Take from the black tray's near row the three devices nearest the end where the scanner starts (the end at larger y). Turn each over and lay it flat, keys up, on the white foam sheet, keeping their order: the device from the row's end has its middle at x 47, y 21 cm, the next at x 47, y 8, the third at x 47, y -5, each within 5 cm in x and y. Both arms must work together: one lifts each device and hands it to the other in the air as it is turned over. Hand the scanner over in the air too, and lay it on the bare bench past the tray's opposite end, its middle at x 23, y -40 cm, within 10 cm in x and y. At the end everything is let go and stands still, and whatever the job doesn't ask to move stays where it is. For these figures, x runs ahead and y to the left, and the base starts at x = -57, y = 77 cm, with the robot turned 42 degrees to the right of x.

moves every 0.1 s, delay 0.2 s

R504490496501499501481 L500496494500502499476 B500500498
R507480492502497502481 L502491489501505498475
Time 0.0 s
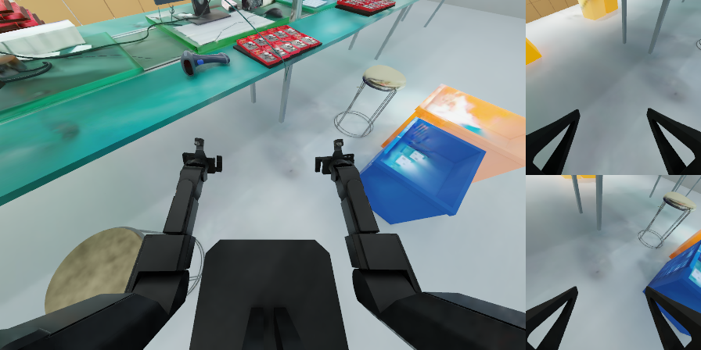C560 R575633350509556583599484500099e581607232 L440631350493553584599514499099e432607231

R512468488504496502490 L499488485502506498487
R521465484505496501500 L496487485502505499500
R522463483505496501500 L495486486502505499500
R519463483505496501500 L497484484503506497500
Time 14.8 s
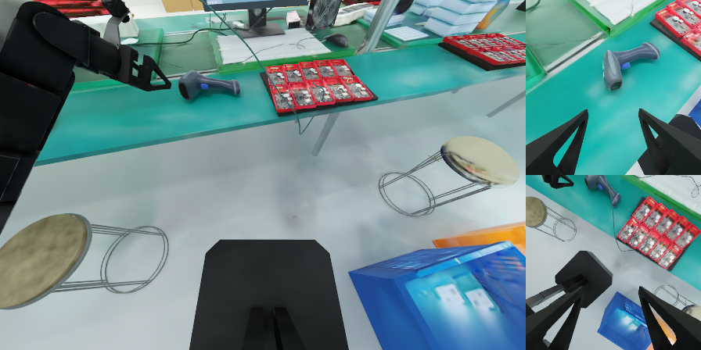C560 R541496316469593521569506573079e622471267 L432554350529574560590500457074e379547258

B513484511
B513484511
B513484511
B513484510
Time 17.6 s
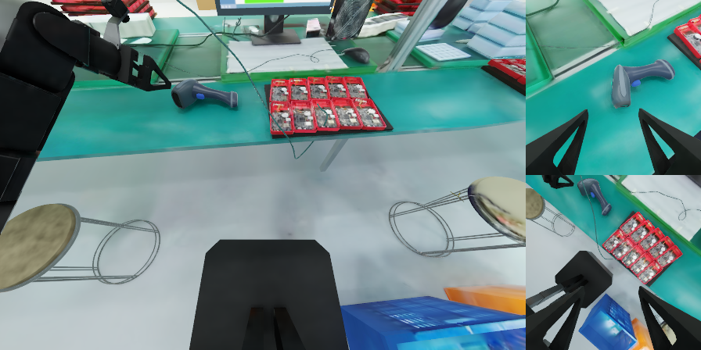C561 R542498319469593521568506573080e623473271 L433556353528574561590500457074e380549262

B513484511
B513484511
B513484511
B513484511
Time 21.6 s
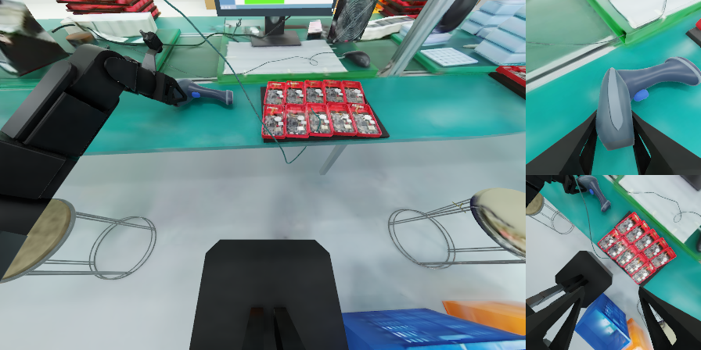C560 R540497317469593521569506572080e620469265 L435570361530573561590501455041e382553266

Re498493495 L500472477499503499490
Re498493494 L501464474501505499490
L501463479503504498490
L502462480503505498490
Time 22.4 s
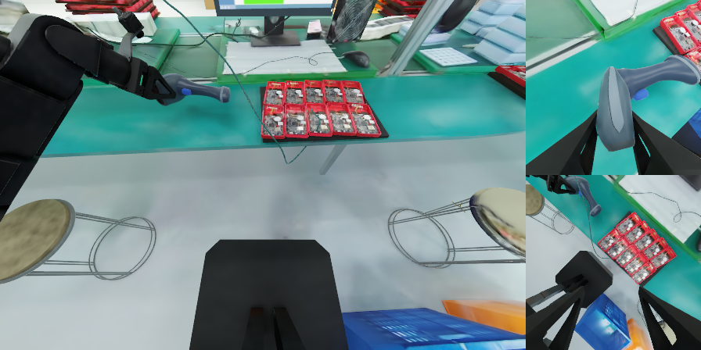C560 R539497316469593521569506572080e619468264 L436555345537576553586493449041e376545260

L510464477502506498490
L509457479504506498490e491473493
L508456479503505498490e491469493
Re498495496 L506460480503505500490
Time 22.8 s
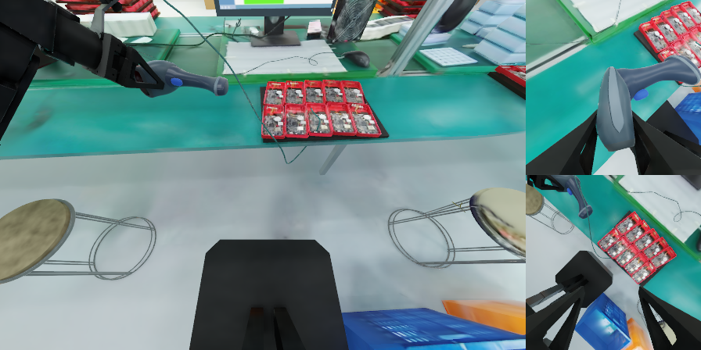C560 R540497317469593521569506572080e619468264 L440544337545576546581487442041e373538257

Re498495496 L515467480501506499490
L519465482501506498490
L520466485502507498490e499477505
L527471488502508498490e502476511
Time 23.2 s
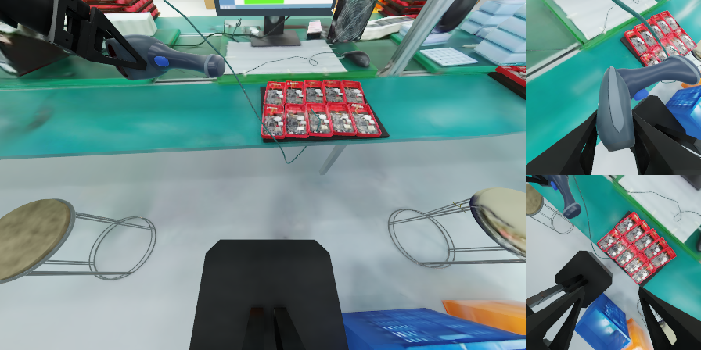C560 R540497317470593521569506572080e619467263 L442533329547578542578485440041e372530257

L529478489501507500490
L526483490501506498490
L533487493501507498490
L536491495500507498490e510483521
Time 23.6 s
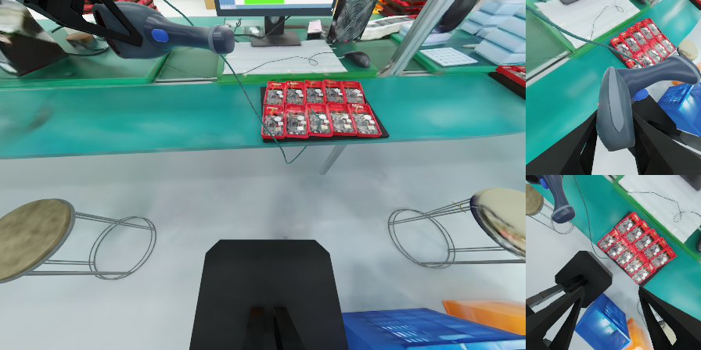C560 R539497317469593521569506572080e619467263 L451524327553576538573482434041e373524263

L537491496501508498490e509479519
R495502500 L533495498501506500490
R490502500 L537497501501506498490
R487503499 L542497500501508497490
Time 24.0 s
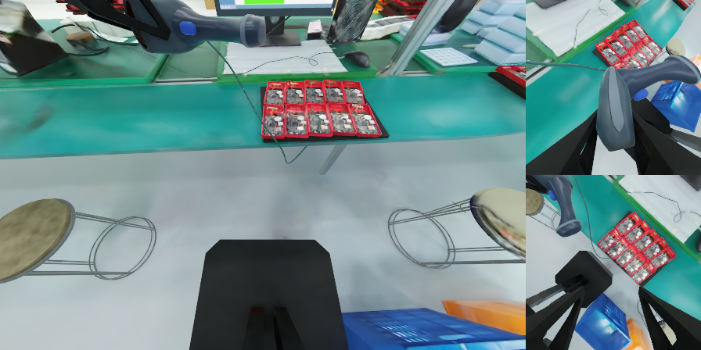C560 R539497317469593522569506572080e618466263 L463523327557575533569478431041e378520271

R482504498 L540498500500507498490e518487524
R479505497 L538497501500506498490e517483522
R477506497 L533496502500505499490
R484506496 L523497501500504498490
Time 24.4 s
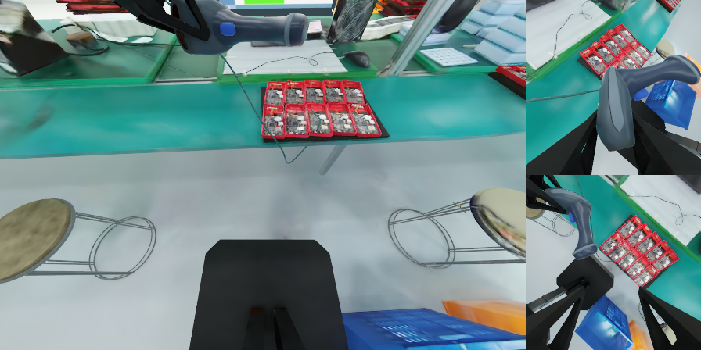C560 R533497317469592522570507571080e615464265 L479525328561575527562476425041e384519281

R488506496 L519495501501503498490
R489505496e496506513 L518495502501503498490e509490509
R487505496e495507515 L520495501500504498490e510489510
R487507497 L515494500501503499490
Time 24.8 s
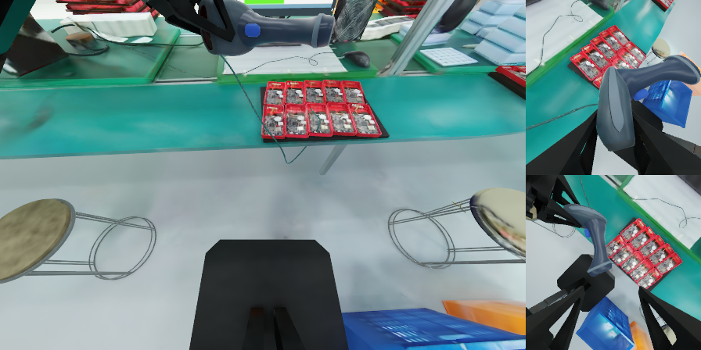C560 R528497317469593522571507570080e611462268 L487525329564573523558473424041e389517286

R491507498 L512495500
R493505498 L511495499501502499490
R494505498 L511494499
R494505498 L510494499501502498490
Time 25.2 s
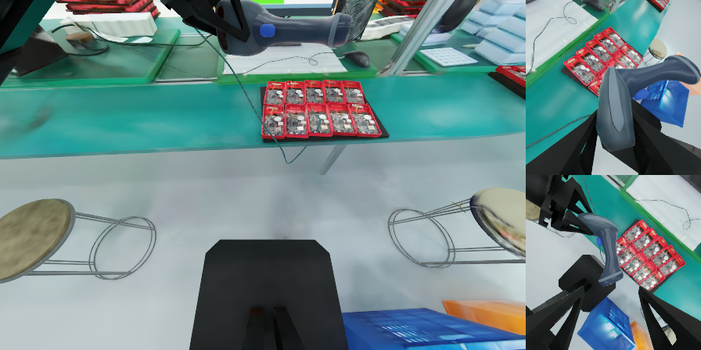C560 R524498317469593522570506571080e609463271 L492525329565573521556472422041e392515289

R493505498e498508512 L509494499e504491503
R493506498e498509513 L509494500e503490502
R495507498 L505494499
R498505498 L504494498
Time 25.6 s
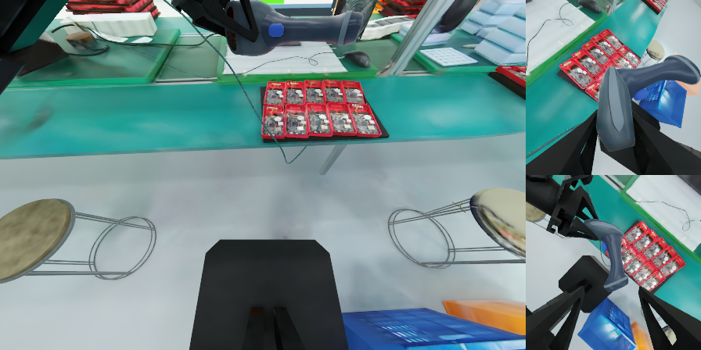C560 R522498317469592522570507571080e608463273 L494526330565573520556472422041e394515291

R499503498 L502493498
R499503498 L502493498
R499503498 L502493498
R499504498 L502493498
R500504499 L502495498
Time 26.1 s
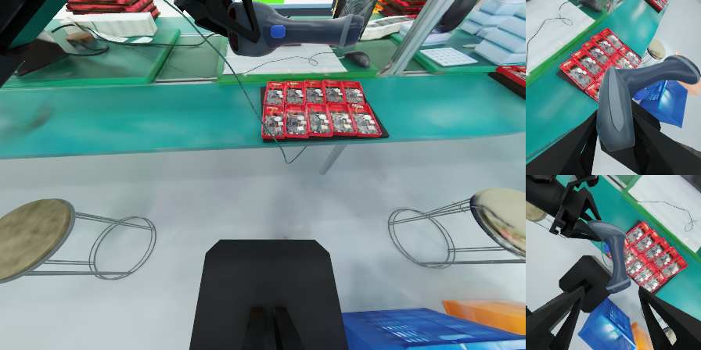C560 R522499316469593522570507571080e607464274 L495526330566573521556472422041e394513291

R500503500 L502497498
L502499498
L501499499
hold
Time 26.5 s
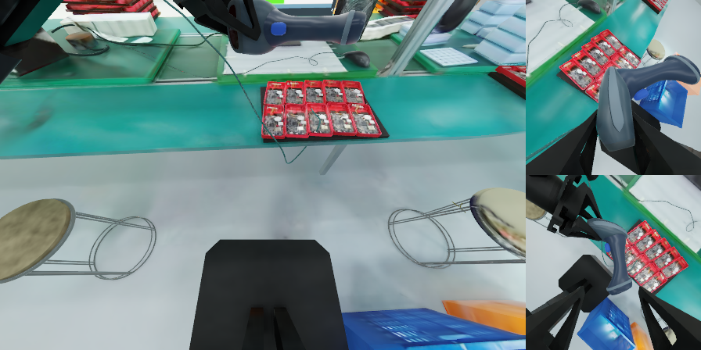C560 R522500316469593521569506572080e607465275 L495525330566572521555472421041e394513291

hold
R499507504500498499500
R498514507499496498500
R495527511498496497500
R493533514499496497500
R496525509498498498500
R496524507498499499500
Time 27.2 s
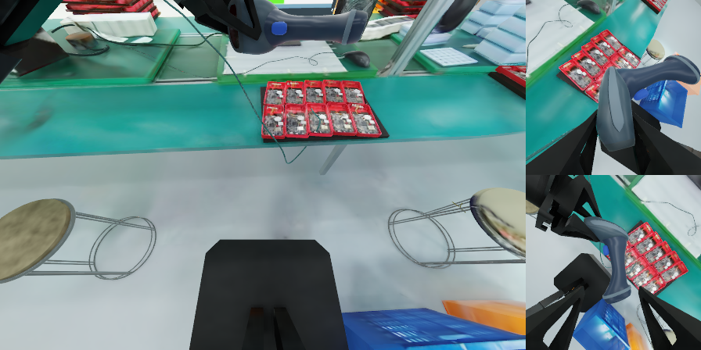C560 R520507320470593520564504576080e606468279 L495525330566572521555472421041e395513291

R494526509499498499500
R494532506498498498500
R494529504
R498514501 Le499494499
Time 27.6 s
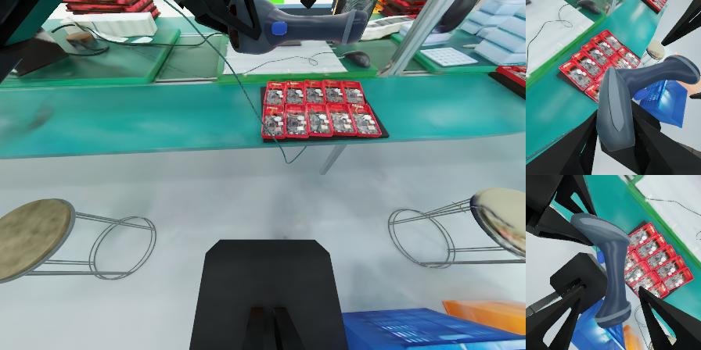C560 R517517323471594518563505578080e604471283 L495525330566572521555472421041e395513291

R500506500 Le499494499
R501502500 L498500501
R501502501 L499503500
R501502501500501499460 L499503500
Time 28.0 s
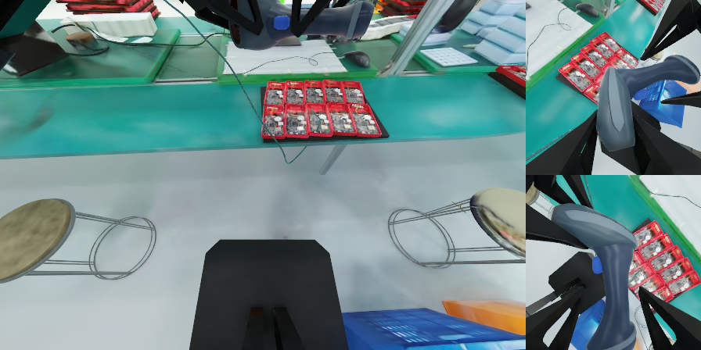C560 R516520323471594518562505578080e603472286 L496523329567571521554472421041e395512291

R501502501500501499460 L500503500
R500501500500500499460e500503502 L500502500
R499500499500500500464e500503502
R498500499499500500464
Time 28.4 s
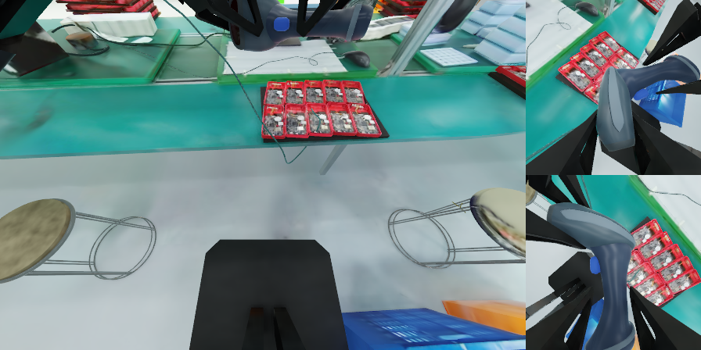C560 R517521323472594518563504578053e603473286 L496523329567571521554472421041e395512291

R499500499499500500464
L500500500499501500535
L500500500499501500535
L500500501500500500531
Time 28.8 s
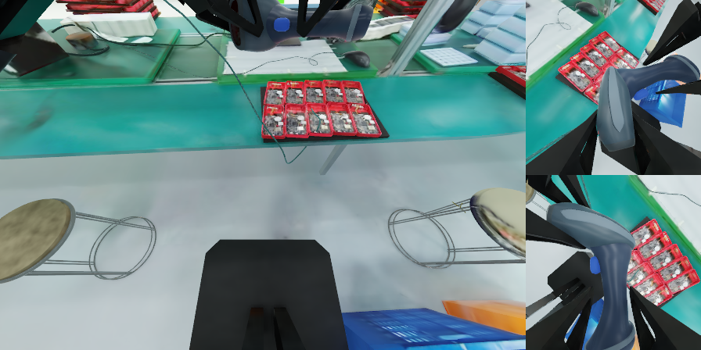C560 R517521323472594518563504578053e603473286 L496524329567572520554472420044e395512291

R501498500 L499500501500500500510
R501497501
R501498501
R501498501
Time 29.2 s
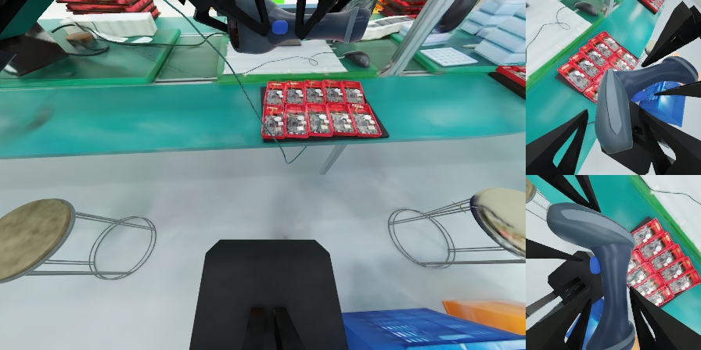C560 R516521323472595517563504578053e603473287 L496524329567572520553472420074e394511291

R501498500 L493492499
L487485496
R508497505501503500490 L478477496
R515496509502505500490 L473468495
R519496511502506501490 L476470497502498499500
